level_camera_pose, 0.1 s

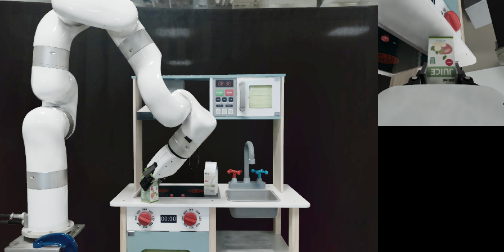R -120 214 1021, -57 70 42, -59 1 -81, 35. Camera 269, 0 4 100, 100 1 0
R470553505443570542441501419035

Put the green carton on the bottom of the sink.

R470554505443570542441501419028
